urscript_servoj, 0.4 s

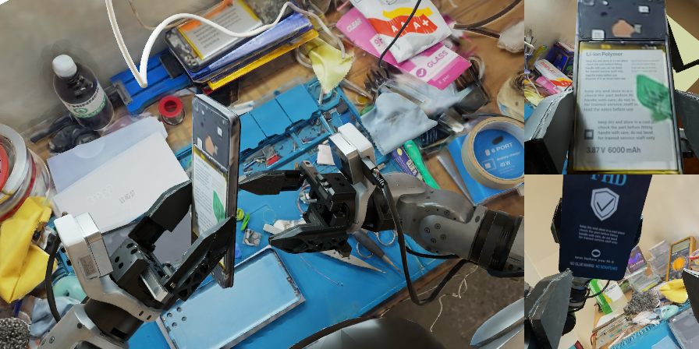R joints -8 -45 31 -10 79 -9 55, 220 -47 172, 31 86 40, 86 -7 -51, 79. L joints -20 35 5 -32 -92 52 -14, 235 2 233, 30 -94 18, -78 -13 61, 71. Camera 104 23 697, 27 -16 -95, -51 -86 0
servoj([-0.1346, -0.7827, 0.5399, -0.1829, 1.3816, -0.1529, 0.9564]) # right
rq_move(2) # right
servoj([-0.3478, 0.6068, 0.0834, -0.5644, -1.6010, 0.9071, -0.2467]) # left
rq_move(29) # left

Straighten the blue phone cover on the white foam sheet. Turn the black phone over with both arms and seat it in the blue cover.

servoj([-0.0457, -0.4943, 0.5463, -0.2532, 1.5979, -0.2349, 0.9311]) # right
rq_move(0) # right
servoj([-0.3316, 0.6004, 0.0669, -0.5616, -1.6004, 0.8987, -0.2642]) # left
rq_move(95) # left
